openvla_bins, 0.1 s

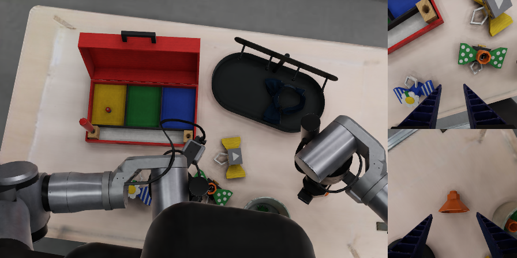R 301 126 1143, 24 36 90, -61 78 -15, 81. L -37 141 1132, 4 9 99, 88 47 -8, 42. Camera 1222, 0 -18 -98

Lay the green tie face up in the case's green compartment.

128 128 128 128 128 128 202 137 128 128 127 129 132 104
